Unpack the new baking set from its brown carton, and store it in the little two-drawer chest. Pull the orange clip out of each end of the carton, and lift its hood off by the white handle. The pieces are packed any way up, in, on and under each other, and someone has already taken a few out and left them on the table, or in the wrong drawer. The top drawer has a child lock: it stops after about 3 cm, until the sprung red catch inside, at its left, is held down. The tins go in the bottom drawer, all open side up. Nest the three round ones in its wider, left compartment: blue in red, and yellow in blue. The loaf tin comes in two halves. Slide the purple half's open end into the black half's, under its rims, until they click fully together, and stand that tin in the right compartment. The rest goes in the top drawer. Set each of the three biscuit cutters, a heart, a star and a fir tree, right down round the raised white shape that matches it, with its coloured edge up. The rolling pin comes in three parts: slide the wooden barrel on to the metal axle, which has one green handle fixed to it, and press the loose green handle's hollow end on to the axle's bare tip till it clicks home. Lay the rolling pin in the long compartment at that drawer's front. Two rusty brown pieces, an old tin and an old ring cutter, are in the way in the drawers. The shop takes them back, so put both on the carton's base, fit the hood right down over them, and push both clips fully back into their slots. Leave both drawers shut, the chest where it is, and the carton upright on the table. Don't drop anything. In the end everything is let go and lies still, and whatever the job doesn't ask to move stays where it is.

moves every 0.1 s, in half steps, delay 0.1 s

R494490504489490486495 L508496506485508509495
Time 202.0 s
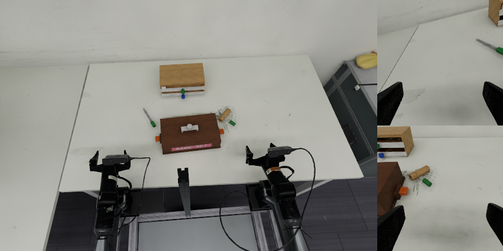C560 R572707342490539591599501511100 L416705337479536591596526512100

R486482507478480472495 L516490509469518514495
R484476510478476468494 L520486514466522517494
R487476514480476467500 L518488513469520514500
R491484511485480475500 L513492510476514513500
R494488508488484479500 L507494508482510511500
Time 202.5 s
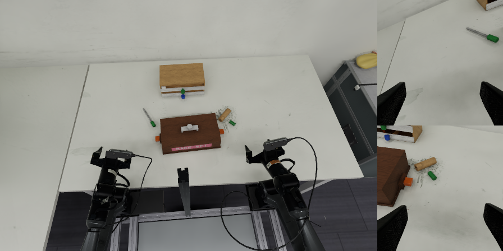C560 R569704343485552584597490523093 L419704338485550585594535496093

R497492505491488485500 L506496505486508507500
R500494504492492488500 L505496504489506504500
R500494504494494489500 L505496504491504505500
R500494504496494489500 L502496505492504503500
R494490513491486482493 L510494511483512508493
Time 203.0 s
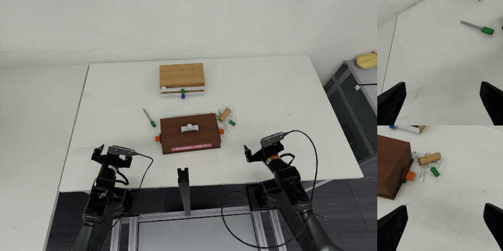C560 R568703343484558580594484530093 L421704339487556582592538488093

R489486519483478475493 L517492516474520512493
R482484529478466468492 L528494526466530515492
R475484535472458465495 L534498531460534515495
R472490538473458468493 L538502533461536513493
R472494536475460473495 L536504532465534510495
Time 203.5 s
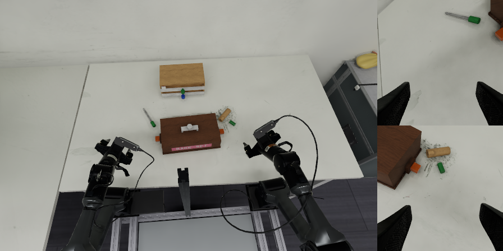C560 R565700348482571568583473550082 L425703343493570571583543466081

R471504539475458473493 L541508535465536510493
R466508544473452472495 L547512537463540509495
R466512546474454475493 L548516535465540508493
R465516541477456478495 L546518534469538505495
R463524542476454480492 L552524535467542505493
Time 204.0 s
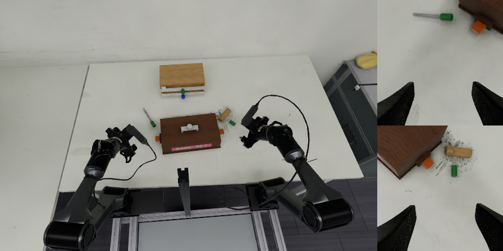C560 R559701357480586548558472576071 L432705350502586552567537436071

R459532545473450481494 L557528539465544504495
R459536545474450484493 L558530538466544502493
R462536540475452486500 L556532532470542499500
R457548540475446488493 L563540531469546497492
R452560542472442489494 L570550535465552495494
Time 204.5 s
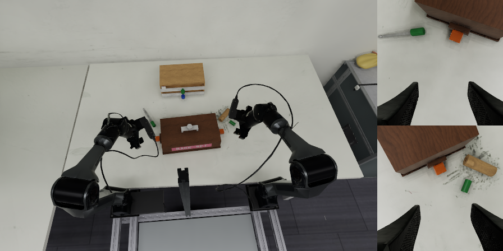C560 R551710367479595522524484596059 L443712359512596526540520411058

R448570540471438491492 L575556533464554492492
R450572536470440493494 L574558530467554491495
R467548520479460497500 L550538516477534492500
R484522506487478499500 L529518504487518494500
R495504497496492500500 L512504497493506497500
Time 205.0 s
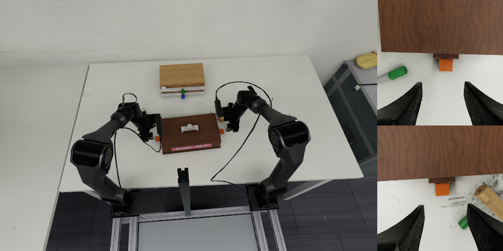C560 R543721374480598500492498600051 L454721365520598505513502401051

L509500495
L509500495
L509502495
L506502496
hold
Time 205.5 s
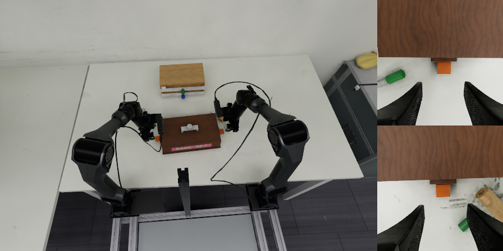C560 R543721374480598499490499599051 L455721365521598503512500401051

hold
hold
hold
R496522500498500499492 L504522500500502500492
R491540500498500499492 L507538499500504500492
R491542500 L507544499
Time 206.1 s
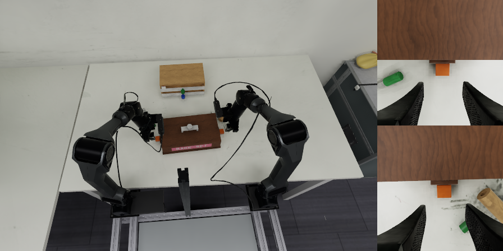C560 R542723374480598497489501599046 L456723364521598501510499401046

R491542500 L505544498
R493536501 L503540499
R495534502 L503536499
R497526501 L501528498
R498522499 L502524496
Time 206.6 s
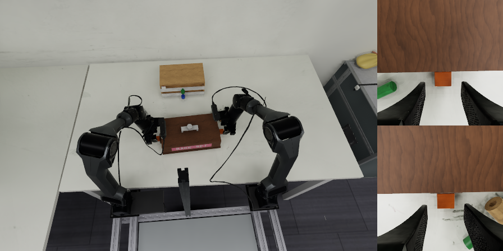C560 R540730373480598496489502599044 L457730365521598501509499400044

R498522499 L502522496
R498522499 L502522496
R498524499 L502524496
R498522499 L500522496
R498516499 L500518496
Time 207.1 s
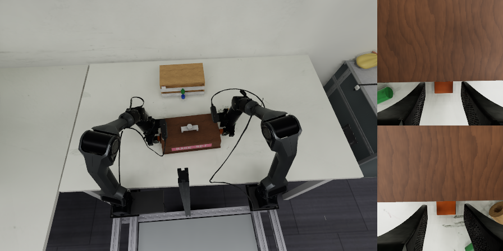C560 R540733373480598496489502599044 L458734365521598501509499400044

R500510500 L497512497
R502508501 L497508497
R503506499 L497506497
R503506499502500501491 L497506497502500501491
R503506499502500501491 L495506496502500501491
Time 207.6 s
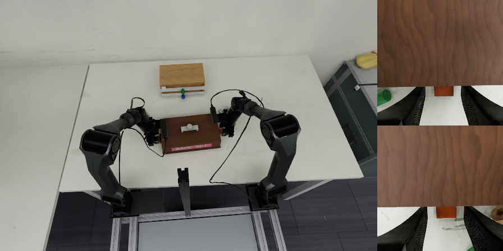C560 R539734373480598496489502599042 L458734365521598501509499400042

R502504501502500501482 L497506497502500501482
R500502500500500500482 L499502497500500500482
R500500500500500500482 L500500500500500500482
R501500498500500500485 L500498500500500500485
R501500498500500500491 L500498500500500500491
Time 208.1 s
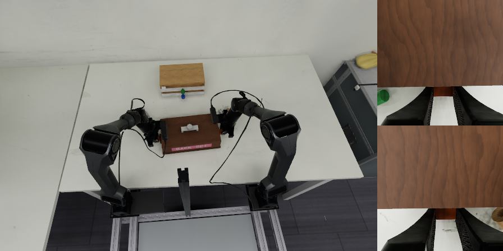C560 R539735373479598497489501599023 L458735364521598501509500400023

R500500500500500500491 L500500500500500500491
R500500500500500500491 L500500500500500500491
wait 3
R517500501 L483500499
R531500503 L469500497
R532500502 L469500495
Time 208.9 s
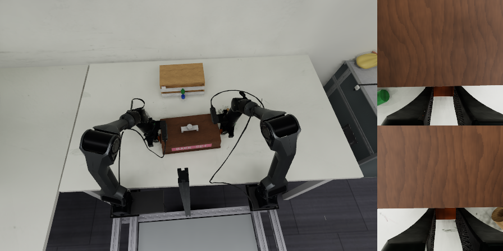C560 R539735373479598497489501599023 L458735364521598502509500400023

R540500503 L463500494
R540500505 L465500495
R538500504 L467498496
R533498504 L471498496
R527498504 L479496497
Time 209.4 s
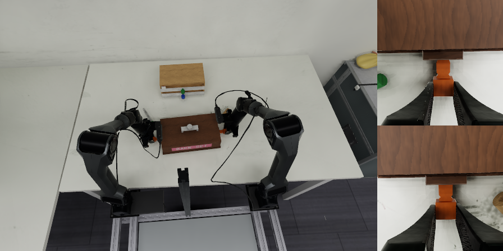C560 R546735374478598497490501599023 L451736364521598502509500400023

R520500505 L484500497
R518504504 L486506496500498500490
R516508503 L485510495500496500490
R514508502 L487508499
R510506502 L492504503
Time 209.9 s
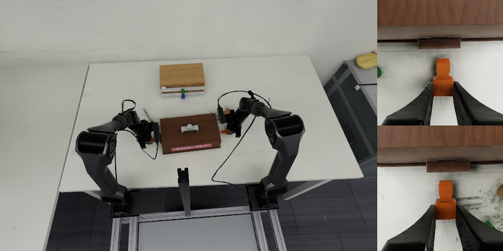C560 R548736374478598497489501599023 L449737363521598501509499400023

R507504503 L495500502
R507502503
R507502503
R507502503
R505502503
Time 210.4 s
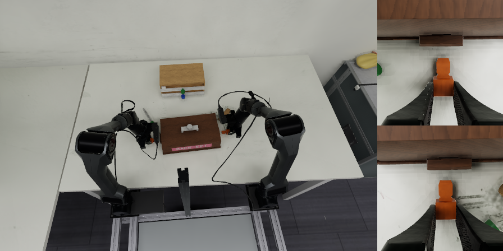C560 R548736374478598497489501599023 L449737363521598502510500401023

R503502503
hold
hold
R501500503500500500516 L500500500500500500516
R501500503500500500516 L500500500500500500516
R501500503500500500511 L500500500500500500511
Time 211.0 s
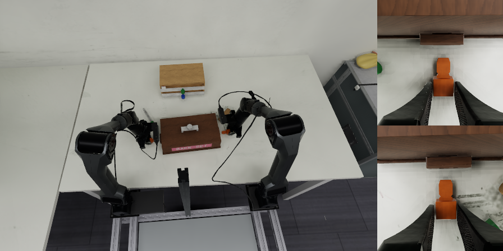C560 R549737374479598496489501599032 L448737363521598502511499401032

R499496502
R499496502
R499496502
R499496502
R499496502
R505470503 L496474500
R510444502 L489448499
R513432500501508503500 L496428500501500498500
R515434491501516507500 L505418503500500496500
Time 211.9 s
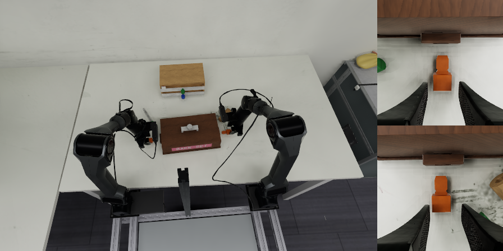C560 R550731376478598499489499599038 L448731363522598503510500401038

R515450487500528513500 L526420505500500491511
R511462485502534519500 L541424506500500487511
R506470483501536522500 L557430506501498483513
R505474485503538523500 L568434505500498480507
R505474489504538524500 L576442507500498480511
